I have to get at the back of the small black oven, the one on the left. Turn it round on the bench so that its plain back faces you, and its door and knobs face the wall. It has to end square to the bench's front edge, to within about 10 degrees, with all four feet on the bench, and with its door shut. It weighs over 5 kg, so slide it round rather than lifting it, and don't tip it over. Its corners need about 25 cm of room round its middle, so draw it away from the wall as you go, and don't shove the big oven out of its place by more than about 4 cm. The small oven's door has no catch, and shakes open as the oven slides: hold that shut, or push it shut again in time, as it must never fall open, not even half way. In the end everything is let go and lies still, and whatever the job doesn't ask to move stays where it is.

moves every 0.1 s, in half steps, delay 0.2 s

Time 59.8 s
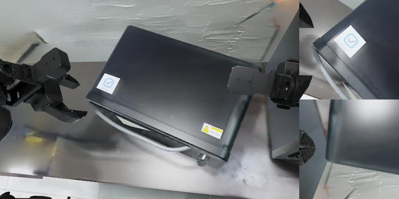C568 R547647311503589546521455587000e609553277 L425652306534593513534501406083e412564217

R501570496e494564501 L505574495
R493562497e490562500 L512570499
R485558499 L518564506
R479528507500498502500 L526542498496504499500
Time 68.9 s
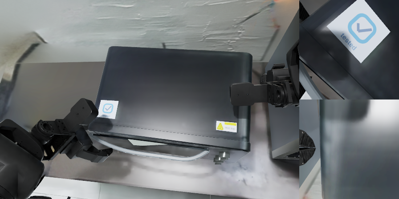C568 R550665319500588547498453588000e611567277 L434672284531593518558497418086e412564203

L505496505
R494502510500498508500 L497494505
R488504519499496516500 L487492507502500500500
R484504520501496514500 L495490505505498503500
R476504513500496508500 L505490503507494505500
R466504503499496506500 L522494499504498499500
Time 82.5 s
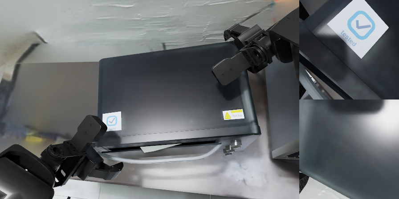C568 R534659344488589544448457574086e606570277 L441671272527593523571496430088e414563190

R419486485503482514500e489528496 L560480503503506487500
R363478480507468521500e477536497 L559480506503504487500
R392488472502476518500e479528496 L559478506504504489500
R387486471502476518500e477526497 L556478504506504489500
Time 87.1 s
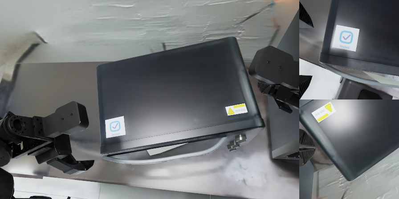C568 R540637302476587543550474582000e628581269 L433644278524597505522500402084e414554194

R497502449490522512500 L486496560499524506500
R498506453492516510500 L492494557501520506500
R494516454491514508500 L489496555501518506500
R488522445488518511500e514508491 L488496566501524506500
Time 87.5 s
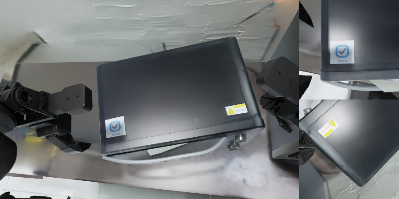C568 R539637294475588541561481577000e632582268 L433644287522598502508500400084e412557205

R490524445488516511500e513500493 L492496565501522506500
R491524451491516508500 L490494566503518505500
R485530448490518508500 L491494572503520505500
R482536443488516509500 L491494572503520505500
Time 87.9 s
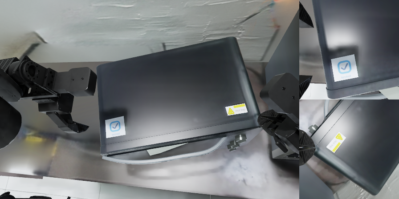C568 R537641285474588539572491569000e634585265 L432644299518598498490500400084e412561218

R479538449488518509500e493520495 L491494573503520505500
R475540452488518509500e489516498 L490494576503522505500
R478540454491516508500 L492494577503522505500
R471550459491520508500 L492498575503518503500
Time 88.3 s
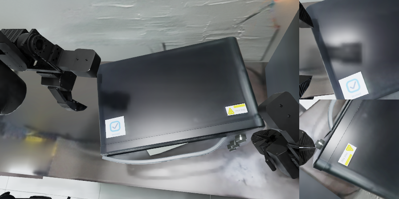C568 R533648275473590535581502559000e632593263 L431643313514599496472500404084e415565233

R463558463490520508500e467540491 L492502577503518503500
R467552472491518506500e471526496 L492504565503516505500
R468548484495514503500 L493530536502506502500
R459550488495512505500 L492558512
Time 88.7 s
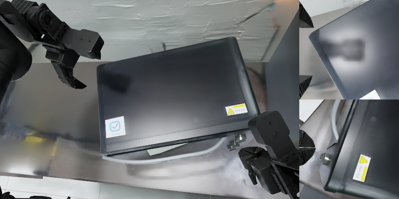C568 R526658268472590534588510547000e627600260 L431644328511599495458500409084e421569247

R454554487495512505500 L491574498
R452544488497512503500e448526497 L495570497
R452532488497510503500e449518501 L495562497
R458522493499508504500 L493552497
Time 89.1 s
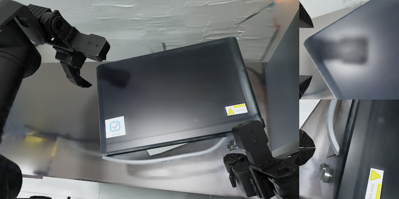C568 R517667266472590534591514538000e619606259 L431657329511599496458501409084e425573253

R468520495498508502500 L494542499
R476514493498506500500 L494530501
R481508496498504502500 L496524501
R483506498 L496522501e506498507
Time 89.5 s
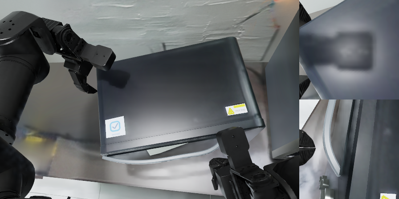C568 R509671265472589535593516534000e611610258 L431666329511599496458501409084e428576255

R485504499498504500500 L496520501
R487502499 L492512502
R489502498 L495510503
R489504498500504502500 L497510503
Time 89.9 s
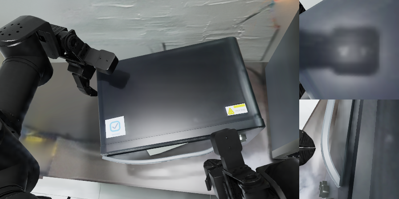C568 R506671264472589534593517532000e608611257 L431670329511599495458500409084e429577257

R489504498 L496512501
R491504498e488498503 L496512501
R494502499 L496508501
L496504501
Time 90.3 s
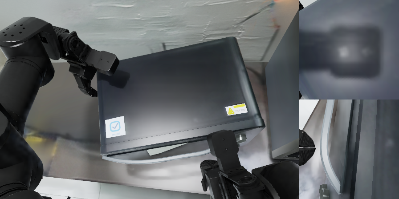C568 R504672264471589535593518531000e606612257 L431672329511599495458500409084e430578258

L496500501
L494500501
L494500501
L494500501
hold
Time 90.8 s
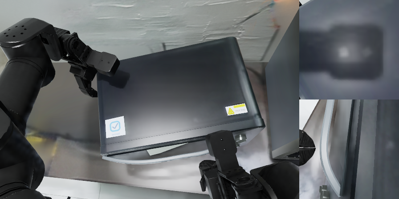C568 R504672264471589535593518531000e605611257 L431672329511599495458500409084e430578258

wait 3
R498500511 L502500491
R495502524 L504504483
R495498536502502502500 L498514472497502503500
R498494539506506501500 L492520461491502504500
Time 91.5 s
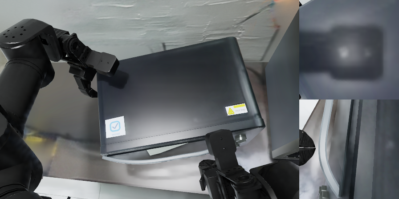C568 R504672267471589535593518531000e605611258 L431671329511599498459502409084e429577256

R500494539506506501500 L488524452487504505500
R502490547509506502500 L482526443485504507500
R504484558513508501500 L478530435481504508500
R505476571515510501500 L475530430479506509500
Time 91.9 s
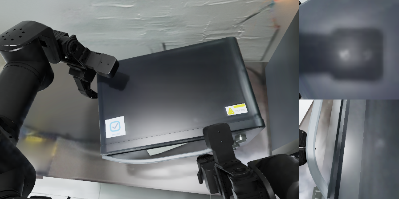C568 R503673268471589535593518531000e605610258 L431671328511599497460502409087e427577254

R508474568515510501500 L475532430481504506500
R510472565515510503500 L473538420479502507500e488504482
R510470567517508502500 L471542414477500507500e488504480
R511466578519510502500e511486512 L476534425481500506500
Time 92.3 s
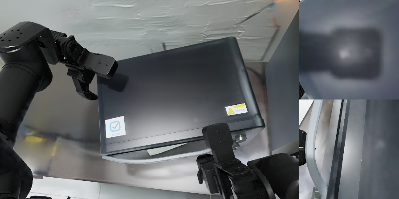C568 R503673268471589535593518531000e605610259 L430670326512599497461501408088e426576253

R510472567517508502500 L474536428481500506500
R510472567517508502500 L474536426480500504500
R510470567516508501500 L473536424480500504490
R510470567516508501500 L475534423480500504493
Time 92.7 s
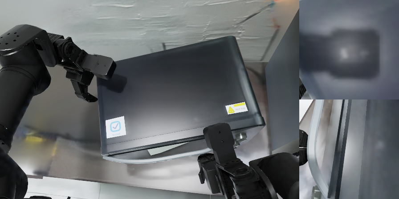C568 R504672269471588537593517533000e606609259 L429670325514599497464502407090e425576252

R510466576519510502500e509484512 L473540412478500505493e488504480
R508470568517508502500 L476532419480500504495
R505470562515508503500 L474540399474502504500e484502473
R504470558515506503500 L469542394474500504500e484502473
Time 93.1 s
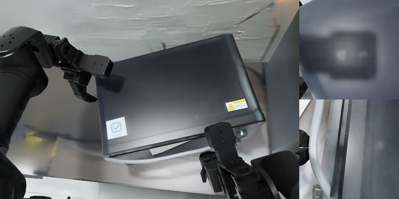C568 R505672270472588538593515534000e606608260 L429670325515599498467503406086e425576251

R505470560515506503500 L468544390474500504500e481500467
R504468558515506503500 L474538407478500503500
R504470554515506503500 L465562354464502506500e475502458
R502470555515506503500 L467544403477500507500
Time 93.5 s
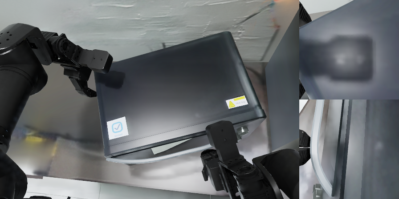C568 R506671271472587540593514535000e607608260 L430669326518598500470505405085e425575251

R501466561515508503500e504490507 L467562368467504507500e481504467
R501472553513506503500 L465544405477500505500
R501474551513506503500 L458568360465502508500e480504465
R501472551513506503500 L461550384471500508500e483500469
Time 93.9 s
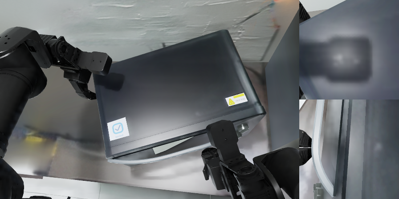C568 R507671272472587541592513536000e607607261 L430669326519598501471506405085e424575250

R501472551513508503500 L459570349463502508500e477502460
R503470551513506503500 L462552379471500506500e483500467
R503472551513506503500 L460572343463502508500e476502456
R503472551513506503500 L461552375469500507500e480500463
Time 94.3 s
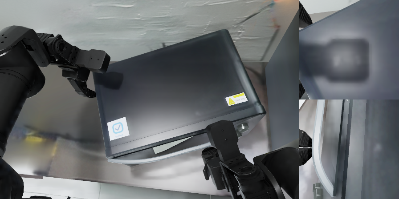C568 R507670272472587541592512537000e607607261 L429669324520598500472505404084e424575250

R501468563515508503500e504488509 L459574337461500508500e473500453
R501474553513506503500 L469548394475500507500
R500466574517508504500e504486509 L467570356463504510500e480502463
R500476555513506503500 L460560373469502509500e485502470
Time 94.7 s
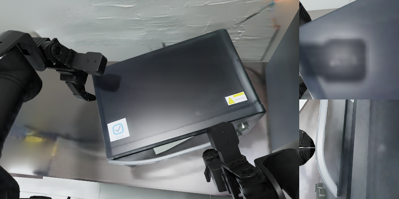C568 R507670272472586542592512538000e608607261 L430669322522598500474506404085e423575248

R502474555513506503500 L471544396475500505500
R501472553513508503500 L461576339461502508500e476502456
R500500500500500500500 L500500500500500500500
L500500500500500500500
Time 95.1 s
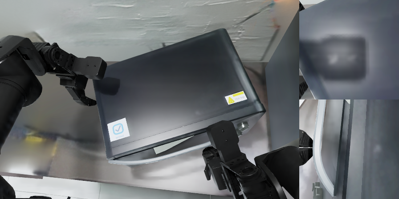C568 R507670273472586542591511539000e608607261 L429666328522597505476510403084e422575247

R494498499 L501494514
R494498499 L504488520
L503496503
L503498503
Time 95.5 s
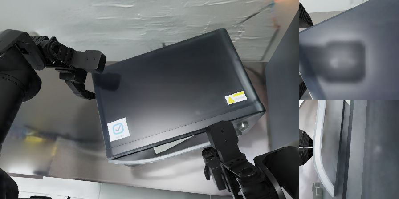C568 R506670272472586543591511539000e607607261 L429666327522597504476510403083e423575249

L503498503
R504506499496504501500 L498506502494504501500
R508514498490506502500 L494514499486508501500
R508512498492504502500 L490520494483510506500
R502508502 L485526489484510510500
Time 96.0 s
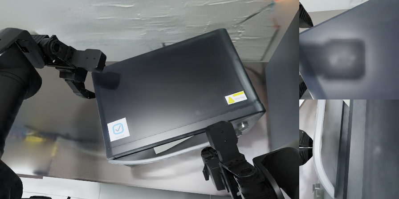C568 R507671272472587541592513536000e607608260 L429667328522597499473505404083e426576252

R498508500 L491524475488508509500
R498508500 L495522466491504506500
R496500511 L495520458493502504500
R495494524504502501500 L495522460493502504500
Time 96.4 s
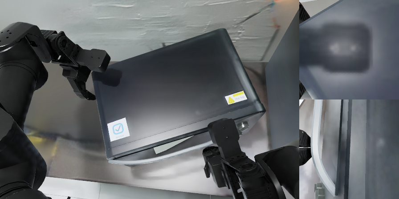C568 R507672273472587540593513535000e608608260 L428671324517598490467496406083e430579257

R497486533507504503500 L491522459489504504500
R497478542509504504500 L487524450485506505500
R497472552511506506500 L483522440483506506500
R497464560513508505500 L481522432479506507500
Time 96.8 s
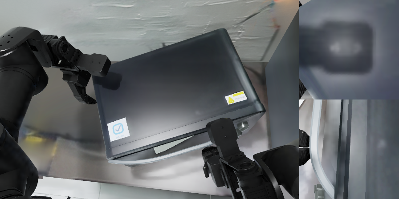C568 R507673273472588539592513536000e608608260 L428671322517598490468496405085e428578255

R498464558515508505500 L482518434481504506500
R500464557515506505500 L480528418477504505500e486500481
R501464553515504505500 L483522430480502502500
R501464553515504503500 L488528427480502502500e491504486
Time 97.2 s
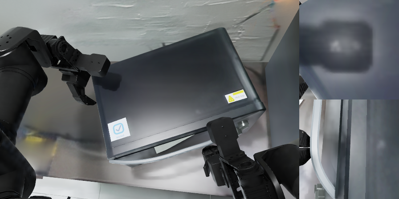C568 R507672274472587540592513536000e608607261 L426671320517598488470493405086e427577254

R501464551515504503500 L490524435484502499500
R498466549513504503500 L491524428480502500500e488500484
R498468547513504503500 L492520436482502500500
R498468547513504505500 L496524425480502500500e488500482
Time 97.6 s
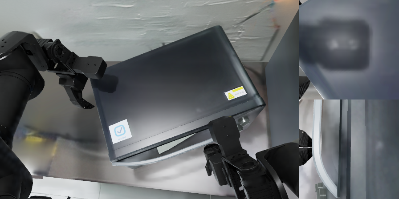C568 R508671275473587542592511538000e609606261 L425671318519597487473493404086e426577252

R500466547513504505500 L496526433484500499500
R499466545513504503500 L498524441484502499500
R500466547515504503500 L499528427482502500500e488500480
R500468547515504503500 L496520435484502499500
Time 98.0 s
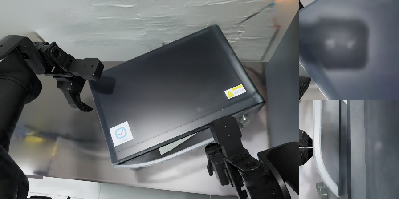C568 R509670275472586543592510539000e610606261 L425671316521597487476492403086e425577251

R500468547513502501500 L498530404477502499500e481498469
R500468547513504501500 L490526414479498498500e482498473
R500468547513504501500 L492520426482502500500
R498464558515506503500 L499520429479504498500e493502485
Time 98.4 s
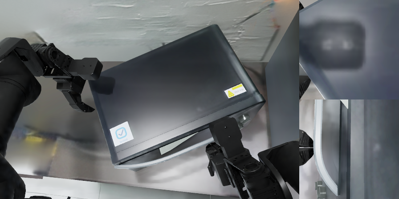C568 R510669275473586543591508541000e610605262 L425671314523596487480492402086e424577250

R500468549513504503500 L497516437483502498500
R500470547513504503500 L499526402474502495500e484500473
R499468545513504501500 L492522414477500497500e486500474
R499468545513504501500 L493518428481502498500
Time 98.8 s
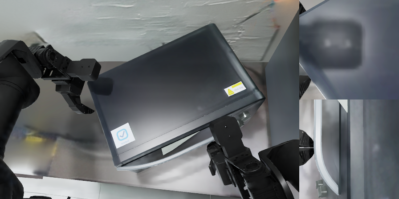C568 R511669276474586544591506541000e610604263 L426671314526596487482492402084e423576248

R497468542513502501500 L496514444484502499500
R497470542513502501500 L496512444485502499495
R497470542511504504500 L498512445485502499495
R497470542511504504500 L500514433483500498495e487496478
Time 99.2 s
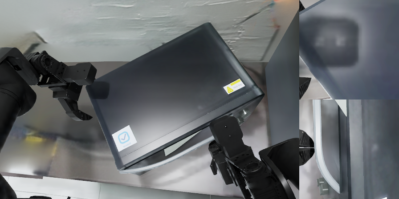C568 R512668277476586546591503542000e610603263 L424671310529595485485489402087e421576245

R497468542511502504500 L501516428483502496500e489498478
R497468542513502501500 L501514436485502497500
R496470540511502502500 L503514448485502497500
R496470538511502504500 L506514450487502497506
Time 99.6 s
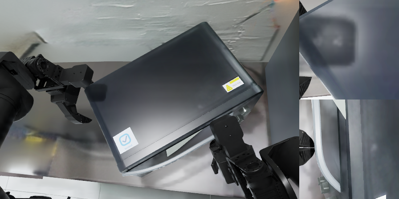C568 R513667278476585547590502543000e610602264 L424671307531594485489488401088e420575244

R496470540511502504500 L505514448487502497500
R494470540513502501500 L505516448487502497500
R494470540511502502500 L506512450487502497500
R494470538511502504500 L506510450487502497500
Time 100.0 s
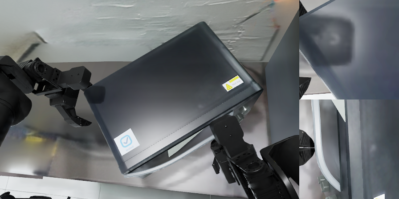C568 R513667278477585547590499545000e610601265 L424671305534593485492487401089e419575242

R494470540511502504500 L504508450487502495500
R494470540511500502500 L504506450487502495500
R496468540511500502500 L506510450487502497500
R494468540509500504500 L506510450487502497500
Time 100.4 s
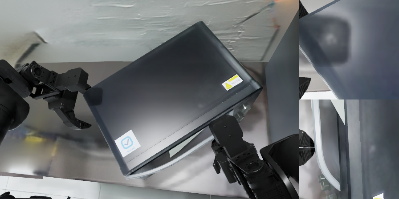C568 R514666278478585547589497546000e610600265 L424670303537592486495486401089e418574240

R494468540509500504500 L508510451487502497500
R494468540511500504500 L508510451487502497500
R494468540511500502500 L508514451489502496500
R494466538509500502500 L510514451489502496500
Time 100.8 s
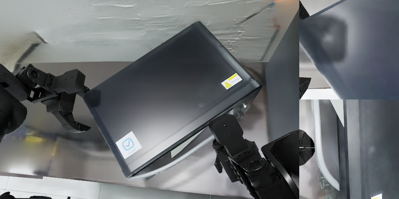C568 R515666279478586547587496549000e611599266 L424670300539591486498485401089e417573238

R492466541509500504500 L511516448487502497500
R492468541509498504500 L511516448487502497500
R492468541511498504500e499470516 L509514449487502497500
R492466541511500504500e498470517 L509512447487502497500
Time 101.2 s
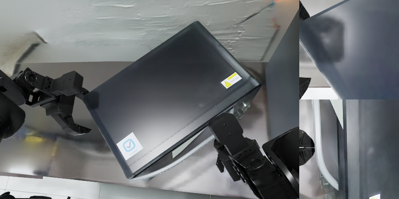C568 R515665279477586546585494552000e611596268 L425670299541590488502486401089e417572236

R492466541511500504500 L509510447487502497500
R490468539509500504500 L509508449487502497500
R490468539509500504500 L510508451487502497500
R490468539509500504500 L510506451489502496500
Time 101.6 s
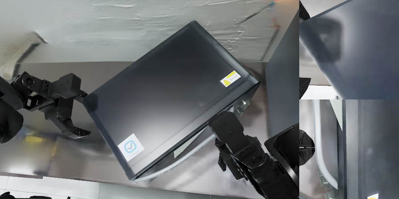C568 R516664280478586545583493555000e611593269 L424669297543590488505485401090e416571233

R490468539509500504500 L510506451489502496500
R490468539511500504500 L516506441489502494500e493492477
R490468541511500504500 L514508444489502494500
R490468539509498504500 L517512453489502494500
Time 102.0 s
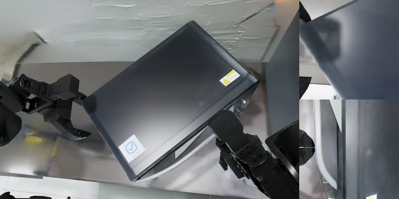C568 R517663281478586545582491557000e611592270 L424668294544589489508484402087e415571231

R490468539509498504500 L517510455489502494500
R490468539509500504500 L517508453489502496500
R490468539509500504500 L519512453489502496500
R488468539511500504500 L517508453489502494500
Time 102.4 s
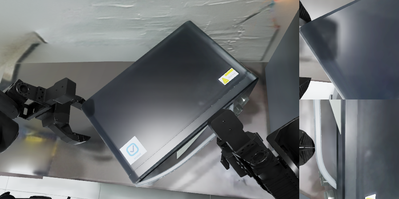C568 R517663281477587544579490560000e612590271 L424668293545589491512484402089e414569228

R488466541511500504500 L516506452489502494500
R488466541509500504500 L516506452489502494500
R488468541509498504500 L519508453490502494500
R488468541511500504500 L525510445488502492500e496494482
